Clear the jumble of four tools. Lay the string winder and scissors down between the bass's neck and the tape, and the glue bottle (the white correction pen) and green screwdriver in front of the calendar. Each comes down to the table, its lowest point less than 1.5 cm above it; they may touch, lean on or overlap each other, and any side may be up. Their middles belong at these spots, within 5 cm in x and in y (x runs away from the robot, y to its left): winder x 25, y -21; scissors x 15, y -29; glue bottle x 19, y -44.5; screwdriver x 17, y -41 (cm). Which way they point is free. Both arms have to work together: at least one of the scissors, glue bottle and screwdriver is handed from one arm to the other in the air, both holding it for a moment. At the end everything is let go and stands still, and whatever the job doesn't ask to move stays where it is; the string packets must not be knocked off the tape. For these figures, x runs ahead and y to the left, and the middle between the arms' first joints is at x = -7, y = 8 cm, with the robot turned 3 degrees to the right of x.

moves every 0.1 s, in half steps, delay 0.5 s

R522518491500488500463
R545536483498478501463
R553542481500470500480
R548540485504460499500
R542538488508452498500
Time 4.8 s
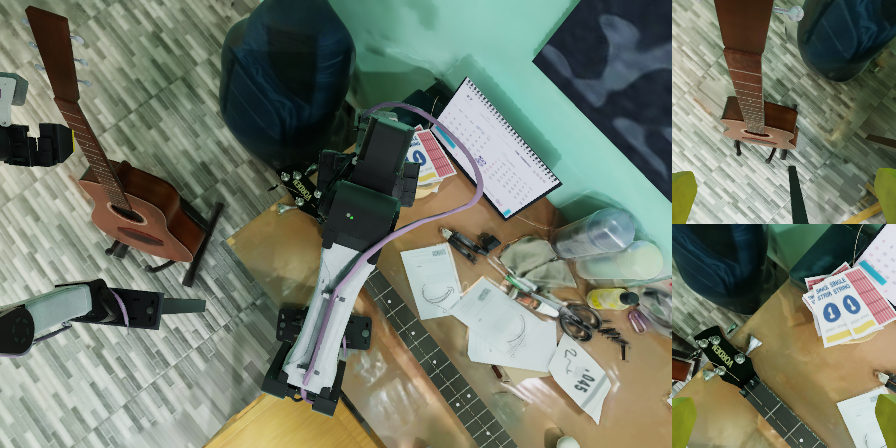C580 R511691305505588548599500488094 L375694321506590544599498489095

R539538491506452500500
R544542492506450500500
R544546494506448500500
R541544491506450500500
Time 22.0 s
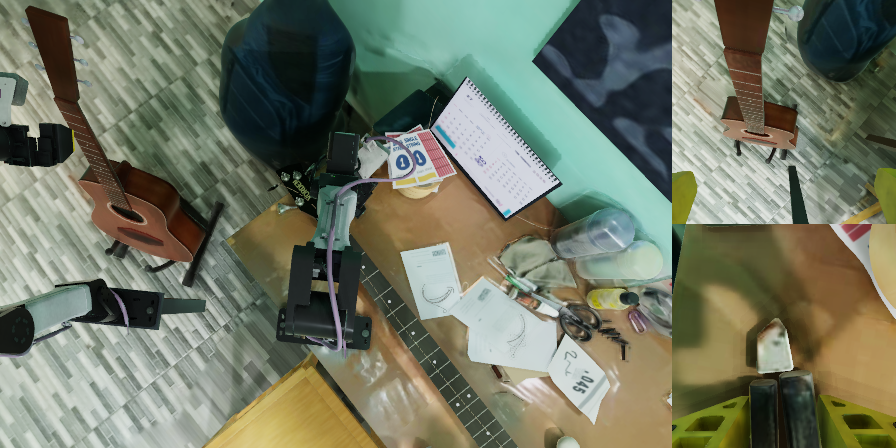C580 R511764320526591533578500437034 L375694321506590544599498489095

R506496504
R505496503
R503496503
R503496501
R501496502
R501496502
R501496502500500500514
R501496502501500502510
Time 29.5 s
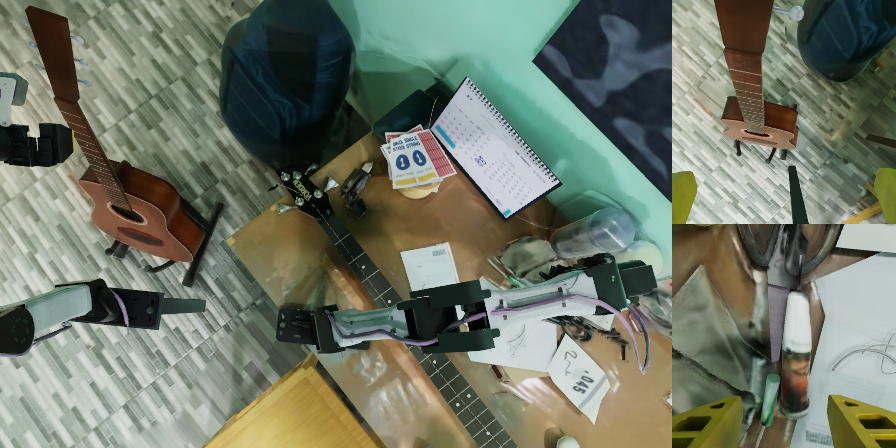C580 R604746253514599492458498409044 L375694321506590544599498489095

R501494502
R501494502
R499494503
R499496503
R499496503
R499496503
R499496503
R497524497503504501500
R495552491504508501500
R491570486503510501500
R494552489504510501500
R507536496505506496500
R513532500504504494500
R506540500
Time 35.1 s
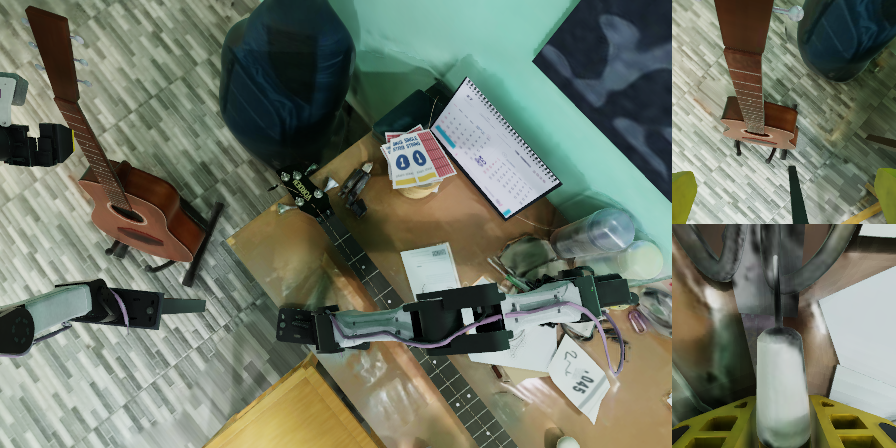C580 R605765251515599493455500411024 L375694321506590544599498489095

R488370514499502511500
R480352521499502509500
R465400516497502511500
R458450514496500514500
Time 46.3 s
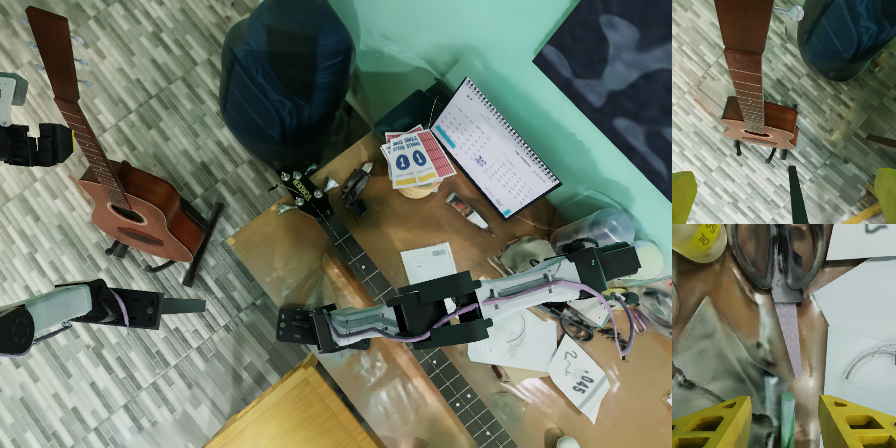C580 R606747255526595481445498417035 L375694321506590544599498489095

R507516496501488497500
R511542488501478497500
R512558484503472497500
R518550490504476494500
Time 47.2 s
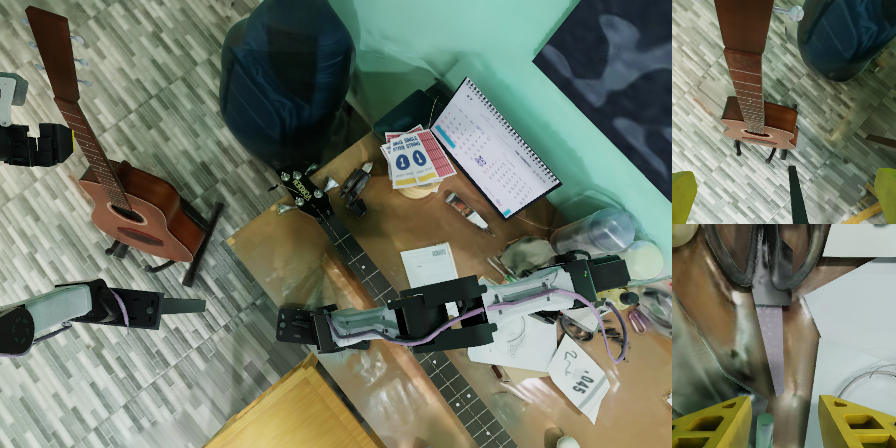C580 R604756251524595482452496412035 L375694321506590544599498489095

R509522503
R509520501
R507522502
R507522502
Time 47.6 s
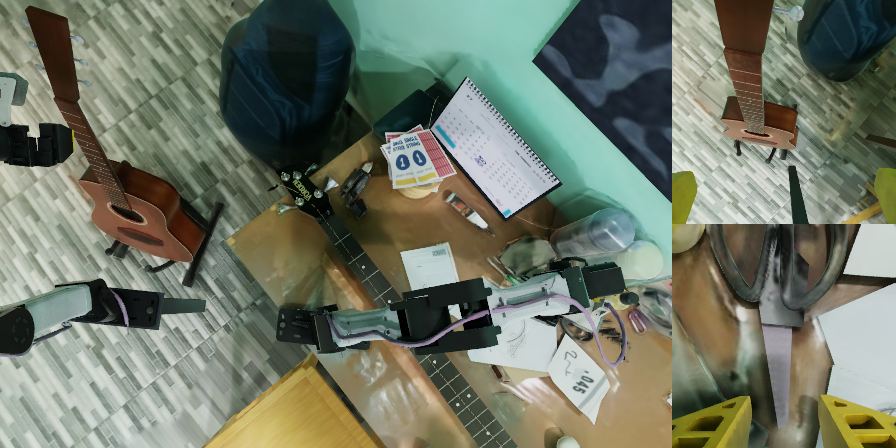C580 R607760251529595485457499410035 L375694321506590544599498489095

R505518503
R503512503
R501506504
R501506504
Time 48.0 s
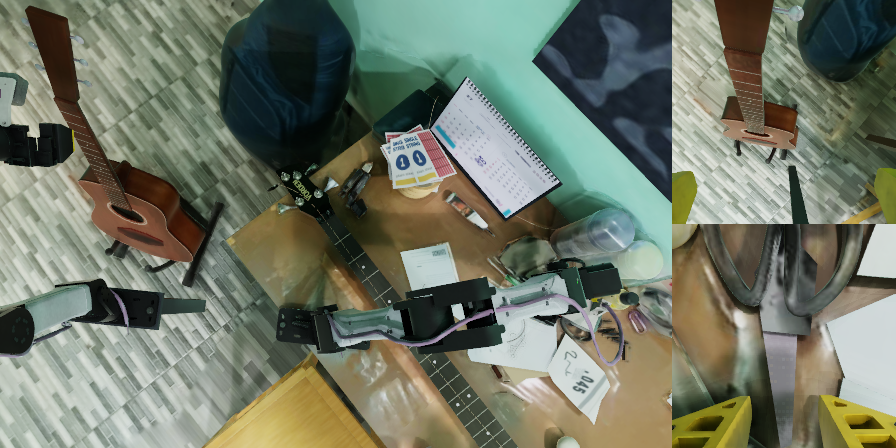C580 R608763251529594485457499410035 L375694321506590544599498489095

R501506504
R501506504
R501506502
R499506503
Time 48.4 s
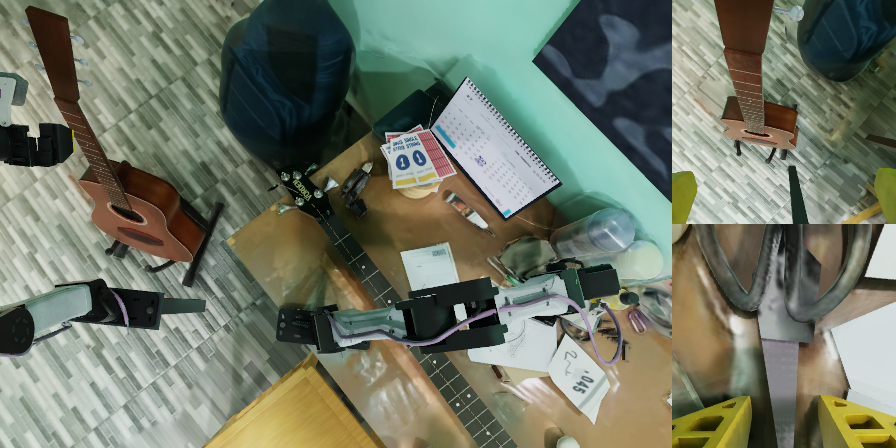C580 R609765250529594485457499410035 L375694321506590544599498489095

R499506503
R499506504
R499506504
R499506504
R499506504
R499506503503498501465
R499504503503498501465
R498506501501498502486
R498504501501498502489
R496506501501498502489
R498504501501500502489
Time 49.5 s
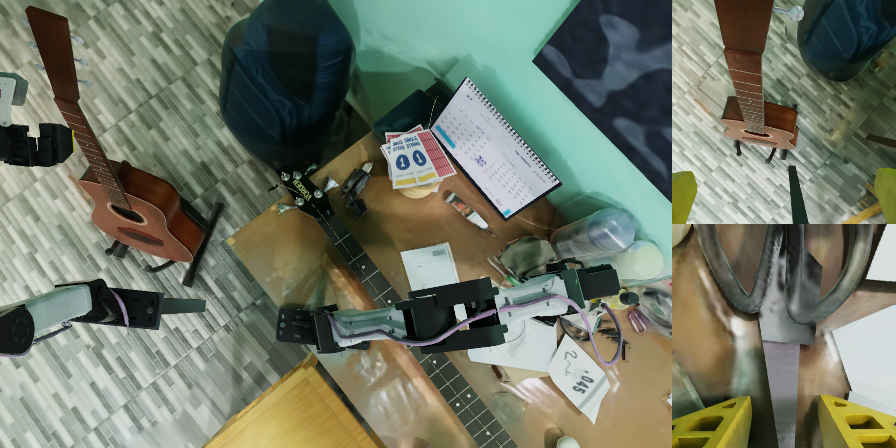C580 R609765251530594485457500410024 L375694321506590544599498489095

R494468502500500506490
R493432504499500511490
R489396506500500513490
R488376508499500511490
R473376509499500515490
R463376508497500518490
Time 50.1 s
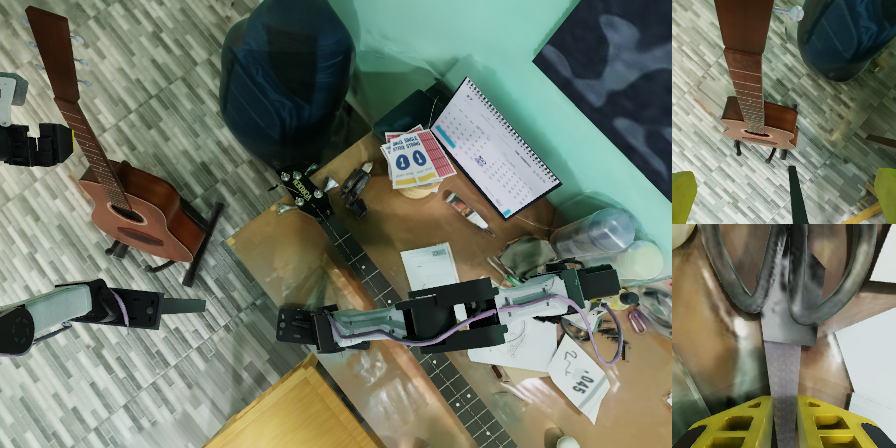C580 R609765251530594486458500409012 L375694321506590544599498489095

R465412507497500516490
R466456507496500514490
R468496504497500516490
R476502504497502511490
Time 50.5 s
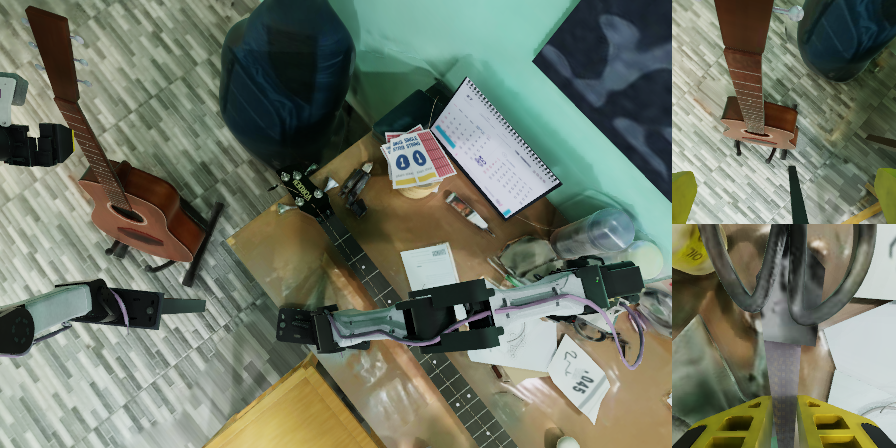C580 R611752251526595486458498409012 L375694321506590544599498489095

R489494506
R496488506
R500486506
R501484508
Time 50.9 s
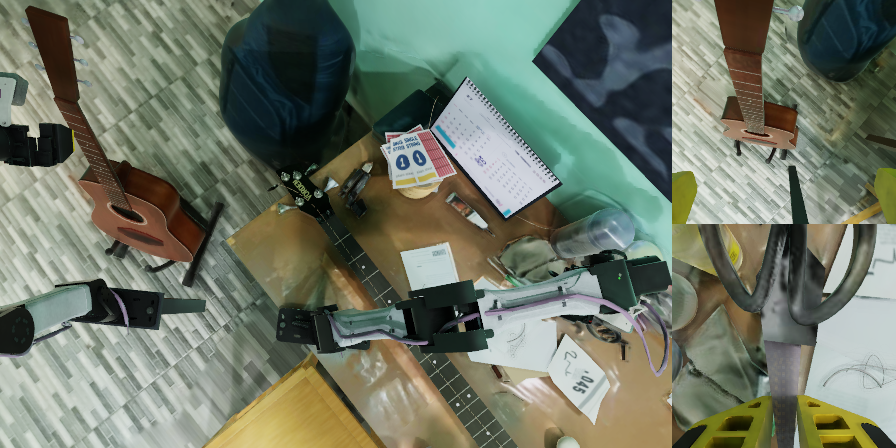C580 R608739252523596485458496409012 L375694321506590544599498489095

R501484508
R502484508
R502484508
R502484508
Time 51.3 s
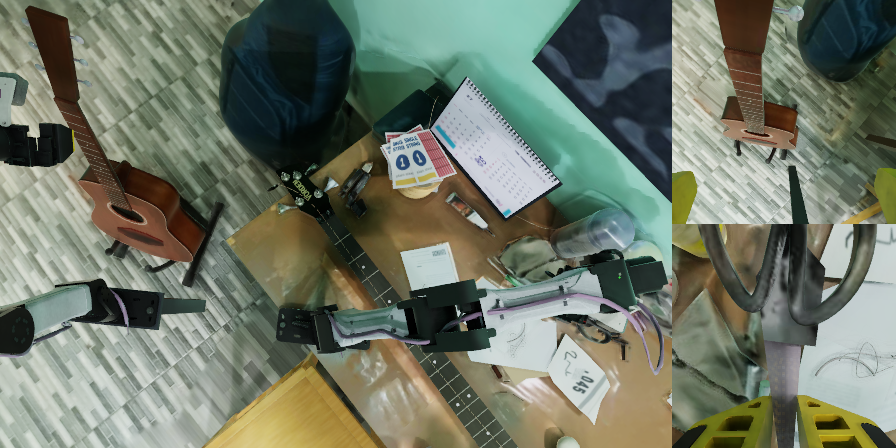C580 R606740251518597484459493409012 L375694321506590544599498489095

R502484508
R502486508
R479474526511496496490 L526502502495502491460
R457464543523490499490 L554504504490506482460
R445456551528488497490 L564504504488508477473
R442432561535486493490 L577504504484508471492
R442422567541484489490 L580504501484506470500
R447428563539484490490 L578502500484506470500
R444436567539482491490 L582502499483506468500
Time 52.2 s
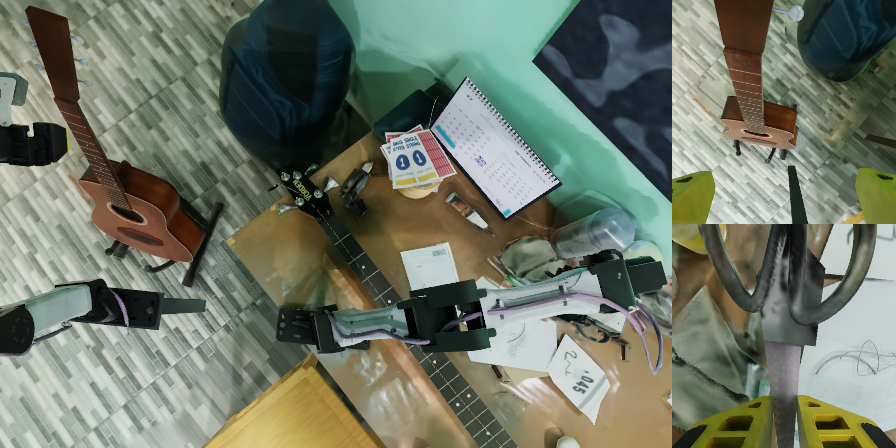C580 R605741252516598486459494409012 L376695321507590543599497489065

R440440568540482493490 L584502500483506466500
R441442565538482494490 L580502499484506470500
R439436566540482493490 L582500501483506468500
R438434568542480493490 L585498502483506468500
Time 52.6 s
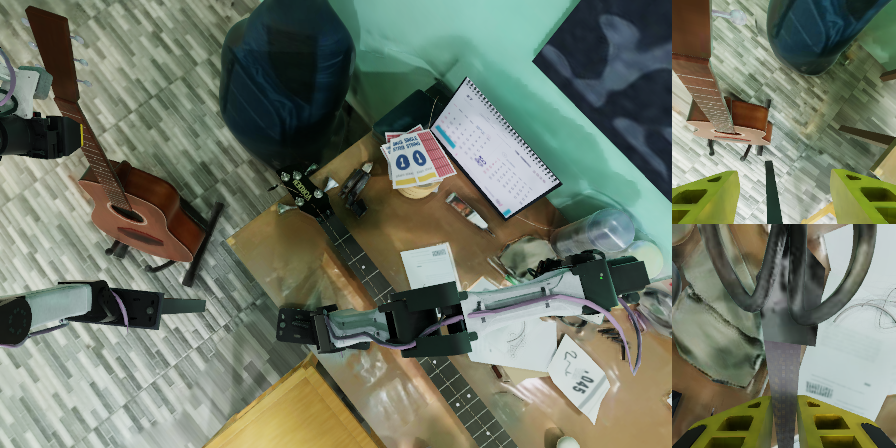C580 R595737258514599502463507407012 L387695322519591537598485484048

R439440566540482493490 L579496504485506467500
R438438568542480493490 L583498504485508467500
R434438570542480493490 L587496508484508465500
R439440564540482493490 L582496507485508467500
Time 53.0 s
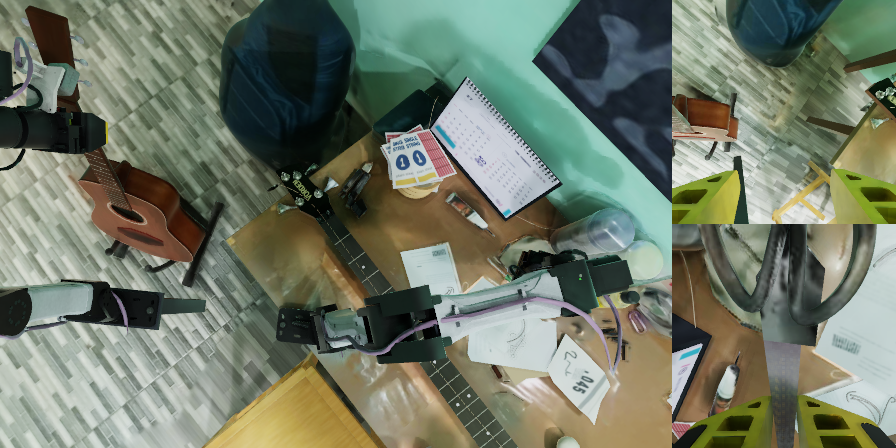C580 R585733266512597519469522408012 L398697323533590529594471482048

R436436567542480493490 L585494508485508467500
R432434568544480494490 L587492508486508464500
R435438565542480495490 L584490506487508466500
R433436566544480494490 L587492508487508466500
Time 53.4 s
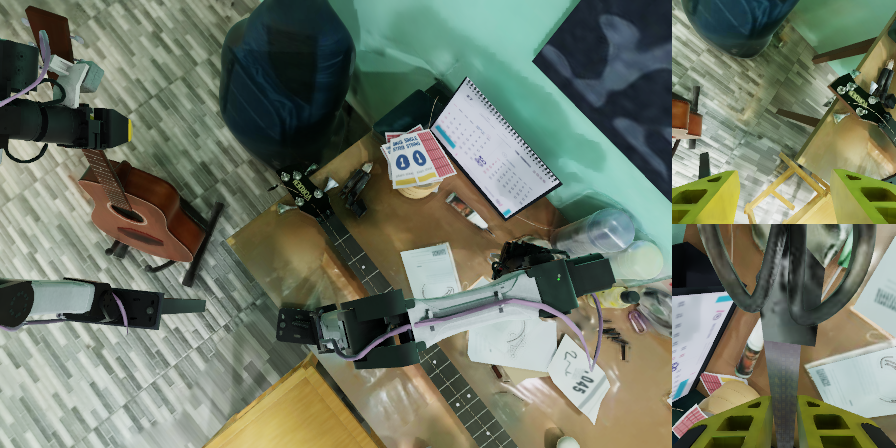C580 R576728273509593536475537411012 L409697323545587520589458482048

R431434567546480493490 L587496508484508465500
R434438561544482494490 L582496507485508467500
R430434563547482495490 L584500506483510466500
R428432563549482495490 L586502506481510466500
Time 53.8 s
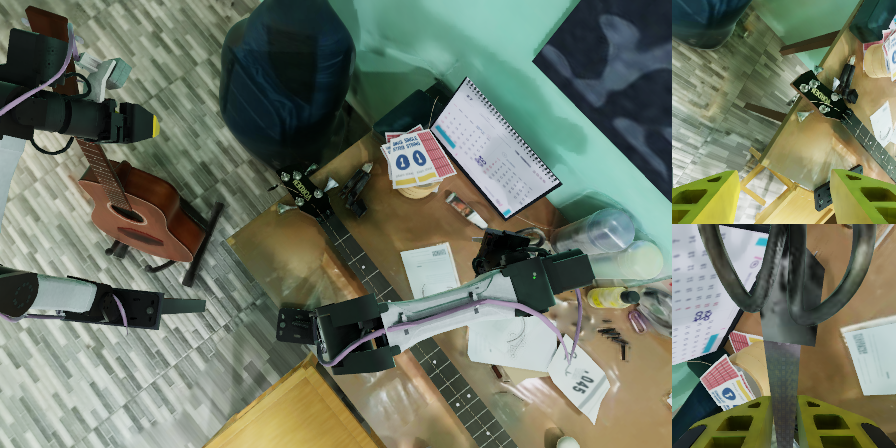C580 R566723281505586552480551417012 L421698324557581512582445483048

R433434560545484496490 L581504503481510468500
R431430560547482497490 L585502502481510466500
R429428561549482497490 L587500503480510464500
R432434556547484497490 L582498505481510466500
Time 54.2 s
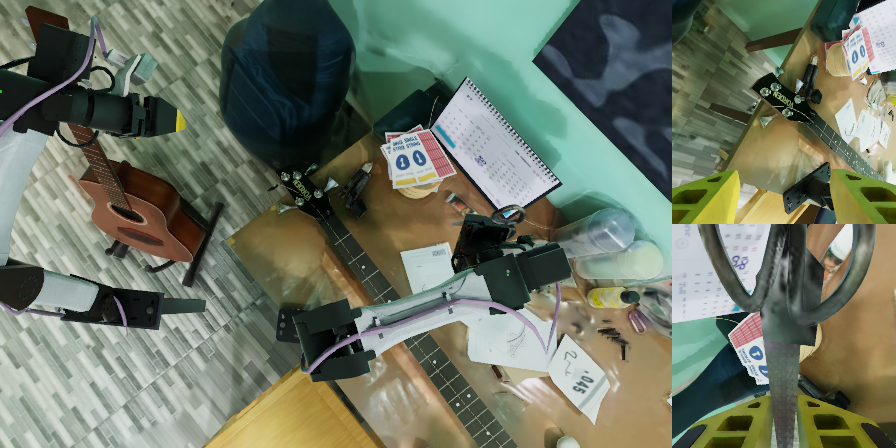C580 R556719288500576565486565425012 L432698325568573506572433483048

R428428557547482497490 L583500504481510466500
R430424556549482497490 L584498506481510466500
R435426553547482497490 L579498504483510468500
R430428550549482497490 L583496504483512466500
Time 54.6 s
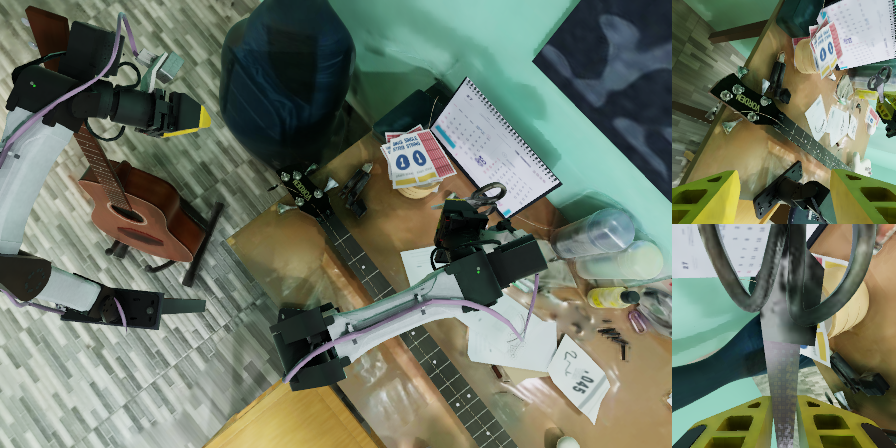C580 R546714296495563577490577437012 L443699326578563498562423486048

R426430549551482496490 L585498504483512466500
R428432544549482495490 L579496504485512467500
R425434541551482494490 L580498501484512465500
R424436539553482493490 L582498501484514463500
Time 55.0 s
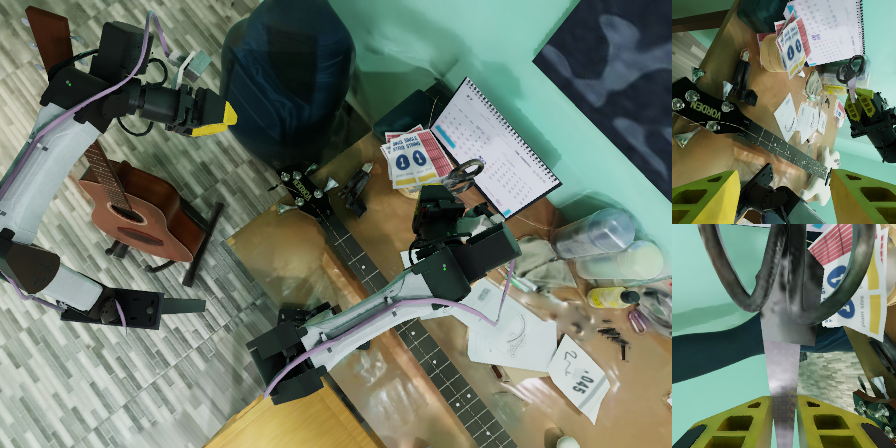C580 R535710303488549586492586450012 L455699327585551491551414491048

R426444532550482492490 L578498500485512467500
R425444527552482492490 L582502494488512468500
R428444524555484488490 L581504490491512471500
R428448517553486489490 L579504489493510473500
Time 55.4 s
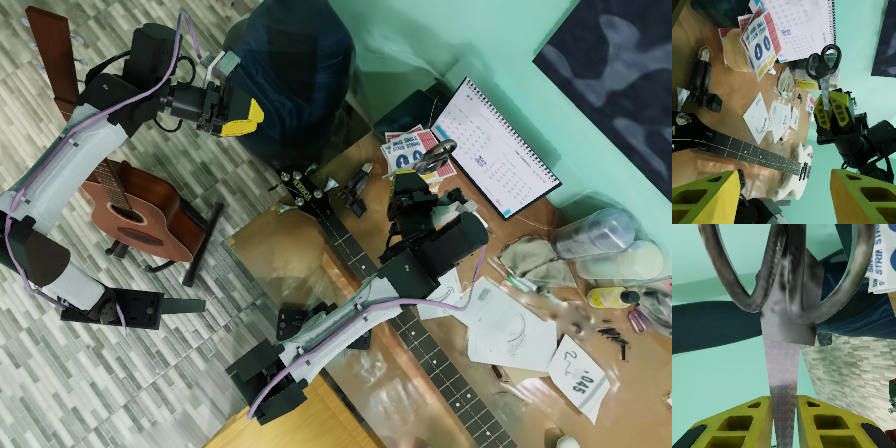C580 R524708309481533592492593465012 L467701328591538484538408496048

R456440512546492487490 L556500492496508480500
R481436506536498488490 L544502492497506484500
R497440503526502489490 L537502492498506486500
R496458501516500493490 L537510490498506486500
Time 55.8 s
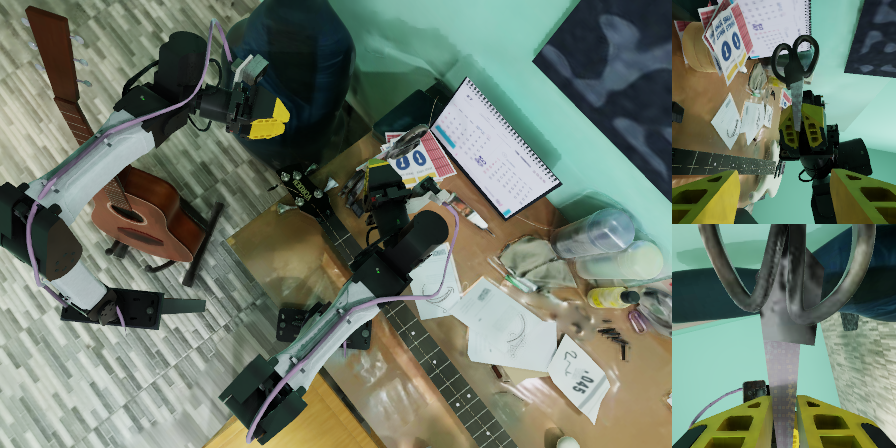C580 R511710314472518594491597479012 L478703328595524479526403503048

R494472500511500494490 L536520486497506490500
R493474498508500493490 L530520488498506492500
R493476498508500493490 L525514492499504492500
R493478498507498496490 L523512494499502492500
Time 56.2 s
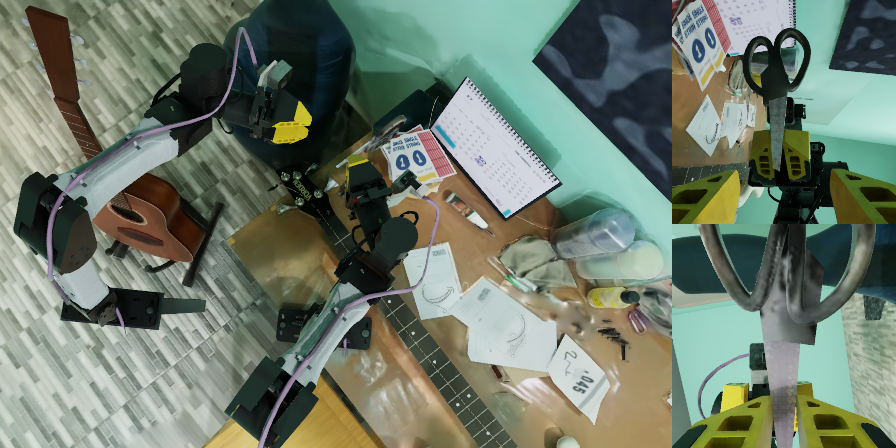C580 R504709316467505594491599491012 L487704327596516476517402505048

R493478498509498495490 L523514493500502494500
R491480499507498496490 L523518493498502494500
R493480498507498496490 L520518496
R491480499506498494490 L515518499
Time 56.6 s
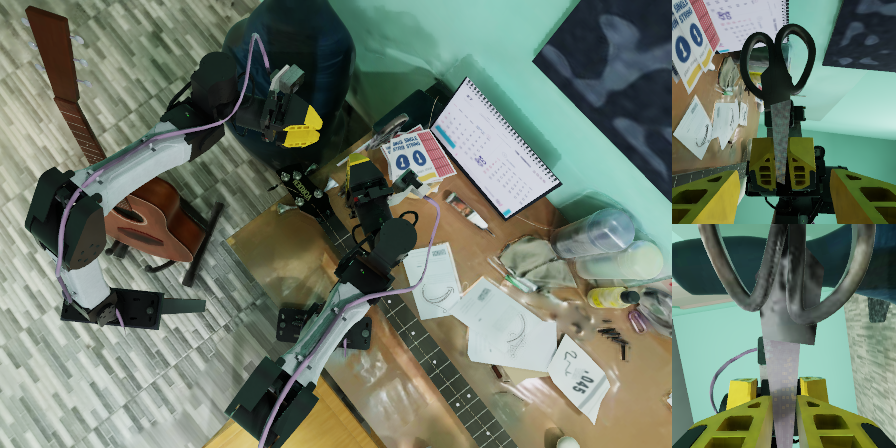C580 R505708316468505595490599492012 L492705325596511473513401507048

R491478499508498493490 L511516501
R493478498508498493490 L508514499
R493474498510498492490 L508514499
R493474498510498492490 L508514499
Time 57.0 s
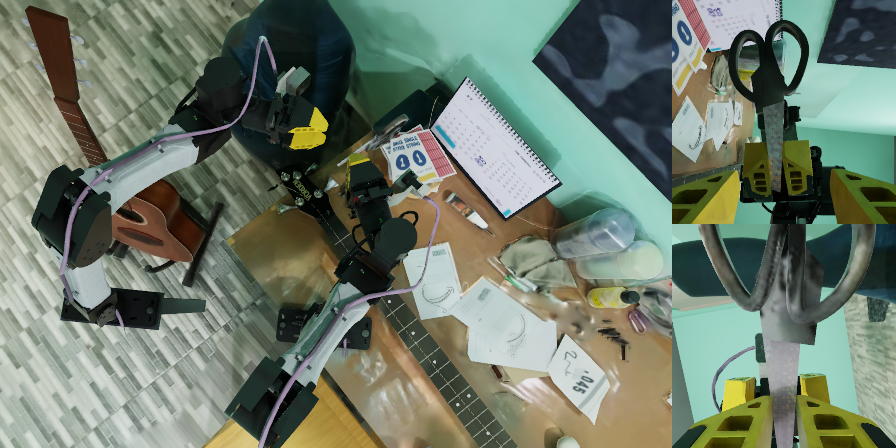C580 R505709316468505595489599491012 L494705324596508472510401507048

R493474498510498492490 L508516498
R493474498510498492490 L508516498
R493474498510498492490 L508516498
R493476498510498492490 L508516498
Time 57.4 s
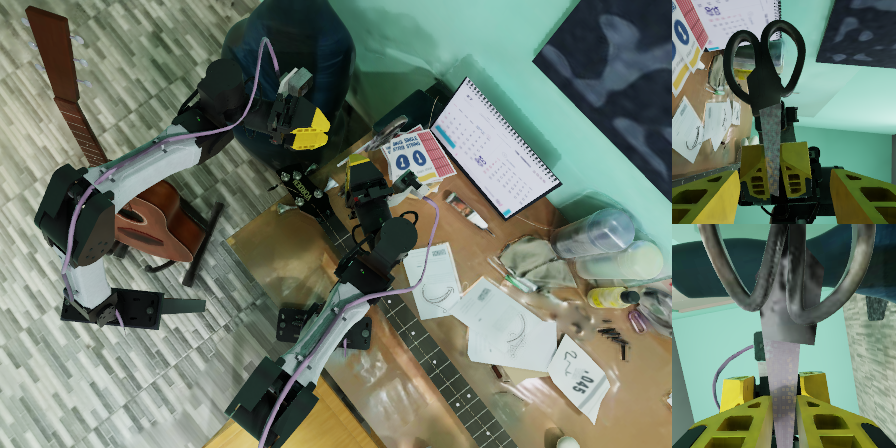C580 R505709316468506595488599490012 L495705324596507472510401508048

R494478500508498493490 L508516498
R496482501507500496490 L506514498
R498486501505500496490 L504512501
R500486500505500496490 L501504502
R500488500505500496490
R500488500
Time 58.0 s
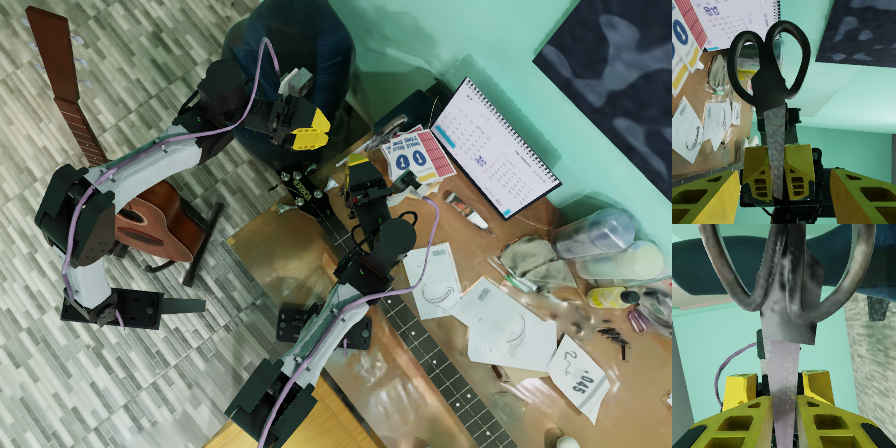C580 R504708316468505594490599492012 L495706324596507472509401507048

R500488500
R500488500
R500488500
R500490500
